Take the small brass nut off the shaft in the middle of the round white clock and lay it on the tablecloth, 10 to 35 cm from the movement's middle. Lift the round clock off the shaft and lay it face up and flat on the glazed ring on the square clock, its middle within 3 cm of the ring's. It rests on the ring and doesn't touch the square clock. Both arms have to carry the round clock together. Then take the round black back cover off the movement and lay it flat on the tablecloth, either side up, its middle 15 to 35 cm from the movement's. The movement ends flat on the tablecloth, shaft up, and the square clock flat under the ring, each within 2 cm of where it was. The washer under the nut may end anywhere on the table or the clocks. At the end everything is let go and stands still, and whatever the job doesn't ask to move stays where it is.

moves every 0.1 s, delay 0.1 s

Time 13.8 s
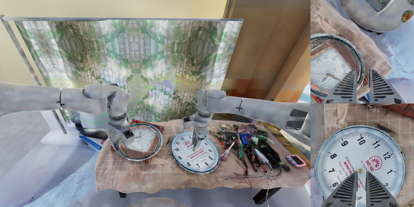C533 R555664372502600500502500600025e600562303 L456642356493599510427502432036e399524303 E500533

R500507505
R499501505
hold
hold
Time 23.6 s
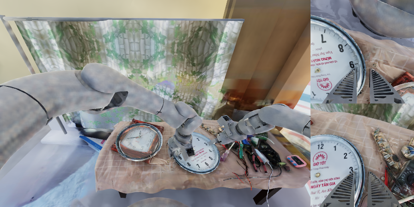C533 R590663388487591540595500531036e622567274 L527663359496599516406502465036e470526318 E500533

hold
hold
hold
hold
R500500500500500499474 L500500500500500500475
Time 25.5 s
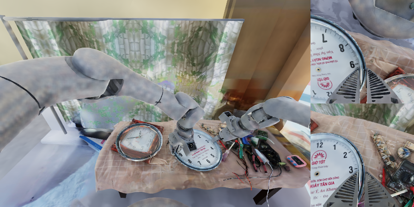C533 R590654386487591539595500532016e623563274 L527653359496599515406502465016e468518318 E500533

R501491505 L501495502
R501495504
R501495504
R501495504
R501495504
R501495503
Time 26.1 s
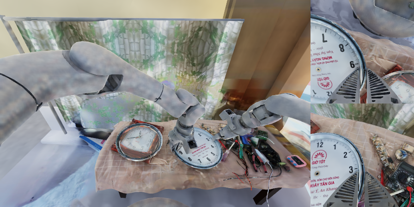C533 R590652387487591539595500532016e623562275 L527650359496599516406502465016e468516318 E500533

R501496503
R501498503e498504500
R500499502
R501506497
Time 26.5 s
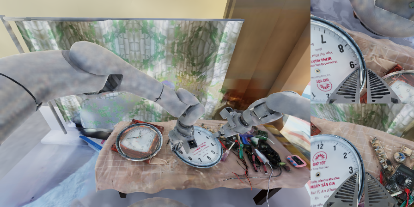C533 R590649388487590541595500531016e623562275 L527650359496599516406502466016e468516318 E500533

R501503498
R501502499
R501502499
hold
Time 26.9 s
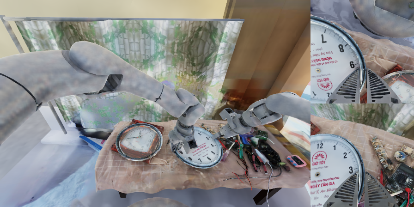C533 R590650388487591540595500531016e623563275 L527650359496599516406502466016e468516318 E500533

hold
hold
hold
R486499503 L486500502
R471499505 L471500505
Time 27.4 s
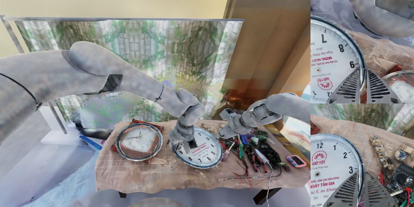C533 R590651387487591540595500531016e622564275 L526650359496599516406502466016e467515318 E500533

R452498509 L452499510
R441496512 L441498512
R436495514 L437498513
R436495514 L437498513
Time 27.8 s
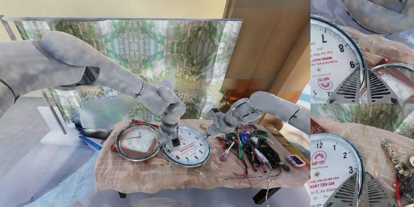C533 R571651390488591540595500531016e615569283 L508651362496599516406502466016e454511320 E500533

R436496514 L437498512
R436497513 L437498511
R436496513 L438497511
R436495514e465500527 L438497511e454497489
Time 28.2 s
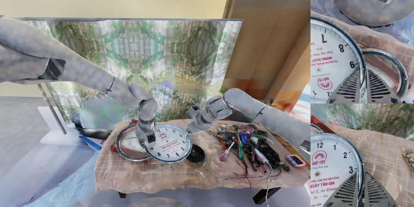C533 R546651394487591539595500531016e601575293 L483651367496599516406502466016e437507318 E500533

R437495514e464496527 L438497512e455500487
R436490516 L437499510
R437492516 L439500510
R439494514 L441500510
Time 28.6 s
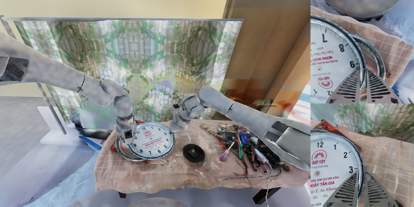C533 R519651399487591539595500531016e584576303 L456650372496599516406502466015e420506313 E500533

R456501511 L457506507
R472508508 L473512504
R487510504e493497504 L488514501
R495509502e501496502 L496514499
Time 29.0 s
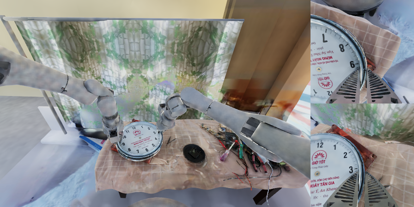C533 R507654402487591540595500532016e573576307 L444653374496599517406502465015e415507311 E500533

R499502503 L499508500
R500499502 L500504500e497505500
L500502500
L500502499
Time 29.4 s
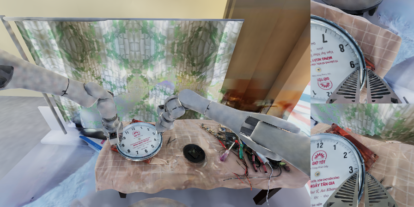C533 R506655402487591540595500531016e573575307 L443655374496599517406502465016e414509311 E500533

L500502499
L500502499
hold
hold
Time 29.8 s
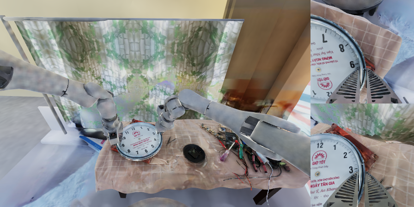C533 R506655402487591540595499531016e574575307 L443655374496599517406502465016e414510311 E500533

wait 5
R500500500500500500540 L500501499500500500525
R500500500500500500540 L500501499500500500525
R499501499500500500540 L500501499500500500515
R499501499500500500520
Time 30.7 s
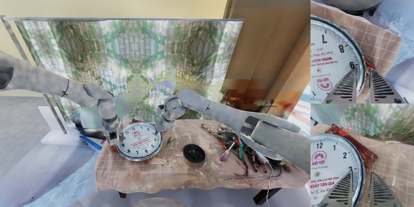C533 R507655403487591540595499531061e574575307 L443656374496599516406502465039e414510311 E500533

R499501499500499500509
hold
hold
hold
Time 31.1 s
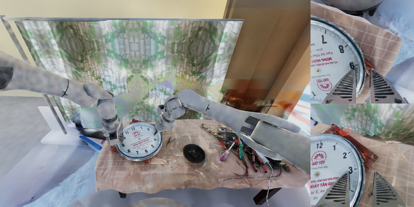C533 R507655402487591540595499531069e574574307 L443656374496599516406502465039e413509310 E500533

R499488499 L500485501
R499476499500498500500 L500471501
R508462497500496501500 L496455494
R518455493500494500500 L491446486
R537471484501493500500 L489458484
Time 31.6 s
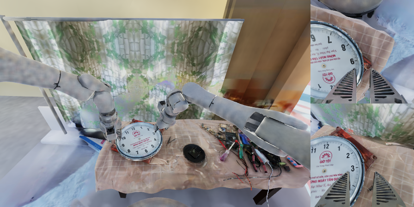C533 R508646400486591539593500536069e579572308 L441644371496599516406501465039e410504306 E500533

R550489477501492500500e561486483 L490473485
R558505469499493499500e564487474 L493487491e485498486
R560501474500494500500 L499494499e492502494
R557512475500493500500
